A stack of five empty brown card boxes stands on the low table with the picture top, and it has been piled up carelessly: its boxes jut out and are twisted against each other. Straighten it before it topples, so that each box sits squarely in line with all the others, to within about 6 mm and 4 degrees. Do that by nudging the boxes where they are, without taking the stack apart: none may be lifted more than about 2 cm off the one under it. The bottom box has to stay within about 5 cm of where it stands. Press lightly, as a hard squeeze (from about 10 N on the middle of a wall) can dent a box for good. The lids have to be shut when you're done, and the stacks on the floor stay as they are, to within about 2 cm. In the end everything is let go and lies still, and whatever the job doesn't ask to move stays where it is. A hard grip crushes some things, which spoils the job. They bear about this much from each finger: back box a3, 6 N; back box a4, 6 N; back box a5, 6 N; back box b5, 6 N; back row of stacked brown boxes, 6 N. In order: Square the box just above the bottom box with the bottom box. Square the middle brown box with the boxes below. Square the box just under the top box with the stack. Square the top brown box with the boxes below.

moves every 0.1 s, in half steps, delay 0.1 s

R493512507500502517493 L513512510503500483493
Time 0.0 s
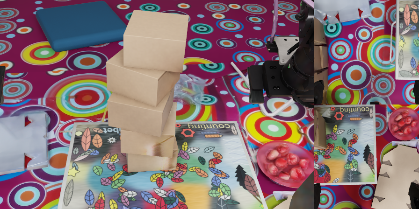C539 R563604388499586551600498505090 L423607378495588546599500511090

R486524514501502533493 L524524519505498468493
R477534522502502548489 L535534527506498452489
R470538526502502557492 L543536533508498445493
R461534532506500561488 L548534537509498441489
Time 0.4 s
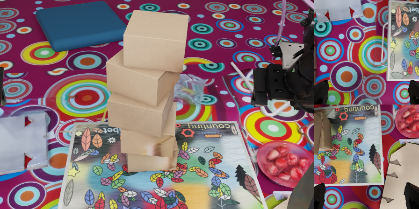C539 R563609390488586550599513502077 L426611380508588548598484512076

R460530533508500562492 L552530539511498439492
R457528533508500565489 L552526539512498438489
R458524535508500565492 L552524539514498439493
R458522535508500565488 L550522540515498438489
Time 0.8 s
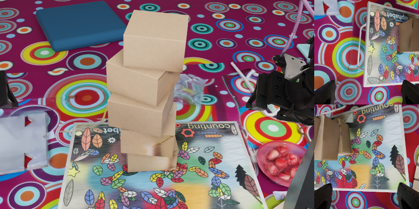C539 R559615393466579551592540499063 L432618385530581551590458514062

R460520533510502565492 L550520540514498437492
R461518532510502565489 L549518542514498437489
R461516532510502565493 L549516542514498437493
R464514535510502565489 L548514540516498437489
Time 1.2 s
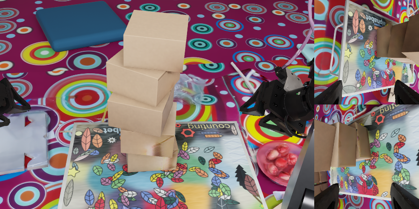C539 R555622397447567553577564496049 L439624390550568554574434515048

R466514533510502565492 L545512540516498437493
R467512532510502565488 L543510542516498437489
R470508532512502567492 L542506543518500438493
R473506532512502567489 L545504543518500438489
